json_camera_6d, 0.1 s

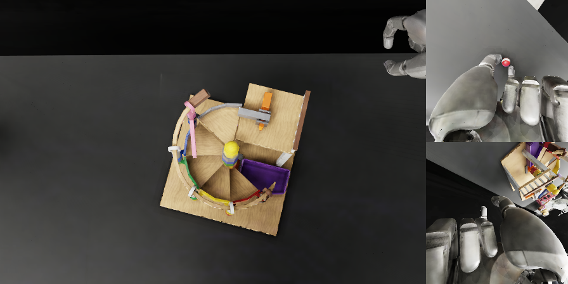R 308 -153 827, -26 17 95, -8 98 -20, 24, tips -48 -78 195, -44 -109 195, -26 -77 96, -8 -80 90, 10 -86 79. L -505 46 1023, -25 13 96, 27 -94 20, 28, tips -47 77 193, -46 114 194, -25 79 99, -6 81 93, 14 87 84. Camera 1030, 0 -20 -98
{"right": {"position": [0.308, -0.153, 0.827], "rotation": [0.962, 0.130, 0.240, -0.083, 0.977, -0.198], "gripper": 0.024, "thumb": [-0.048, -0.078, 0.195], "index": [-0.044, -0.109, 0.195], "middle": [-0.026, -0.077, 0.096], "ring": [-0.008, -0.080, 0.090], "little": [0.010, -0.086, 0.079]}, "left": {"position": [-0.505, 0.046, 1.023], "rotation": [-0.931, -0.303, -0.201, 0.266, -0.944, 0.195], "gripper": 0.028, "thumb": [-0.047, 0.077, 0.193], "index": [-0.046, 0.114, 0.194], "middle": [-0.025, 0.079, 0.099], "ring": [-0.006, 0.081, 0.093], "little": [0.014, 0.087, 0.084]}}

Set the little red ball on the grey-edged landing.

{"right": {"position": [0.308, -0.153, 0.827], "rotation": [0.962, 0.130, 0.239, -0.082, 0.977, -0.199], "gripper": 0.026, "thumb": [-0.048, -0.078, 0.195], "index": [-0.044, -0.108, 0.195], "middle": [-0.026, -0.077, 0.096], "ring": [-0.008, -0.080, 0.090], "little": [0.010, -0.086, 0.079]}, "left": {"position": [-0.505, 0.046, 1.026], "rotation": [-0.932, -0.303, -0.200, 0.266, -0.944, 0.194], "gripper": 0.027, "thumb": [-0.048, 0.076, 0.194], "index": [-0.046, 0.114, 0.194], "middle": [-0.025, 0.079, 0.099], "ring": [-0.006, 0.081, 0.093], "little": [0.014, 0.087, 0.084]}}
